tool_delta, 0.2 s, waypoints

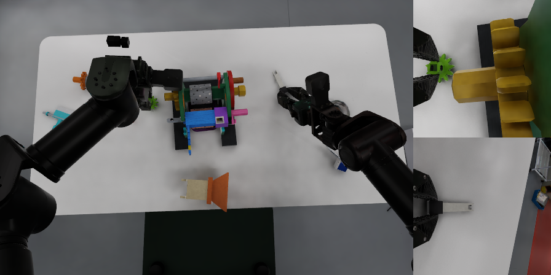R 245 854 293, -26 72 64, 93 0 37, 21. L -191 836 259, 0 100 1, -4 1 -100, 20. Camera 867, -1 99 17, 100 1 0

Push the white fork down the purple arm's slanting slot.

R535500464500500499488 L500500460499512498487
